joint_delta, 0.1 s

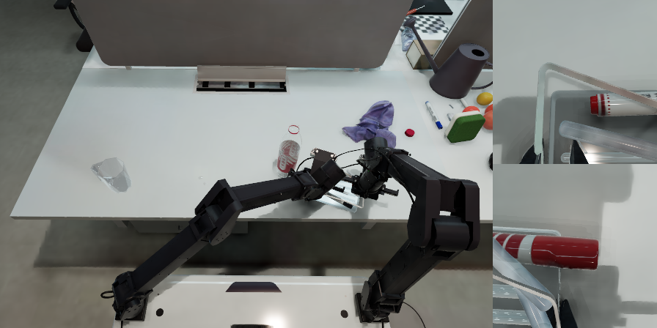R joints -4 97 59 -42 3 15, 322 -340 17, 15 -6 -99, -34 -94 1, 2. L joints -60 150 128 -28 -27 -28, 386 -211 13, 65 -26 -71, -36 -93 1, 18. Camera -123 20 841, 56 0 -83, 1 -100 1

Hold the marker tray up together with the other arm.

R500500500500501501498 L503504504487498504486
